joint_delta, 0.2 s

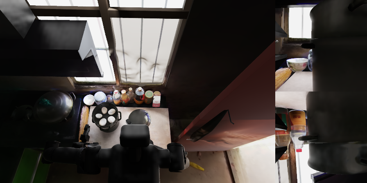R joints -2 -25 66 -96 67 25 -22, 348 73 138, 79 61 4, 1 -7 100, 31. L joints 154 100 76 -105 -1 24 81, 293 424 139, 100 -6 0, 0 -2 -100, 32. Camera -93 -10 1470, 49 0 -87, 1 -100 1

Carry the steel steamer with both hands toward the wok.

done
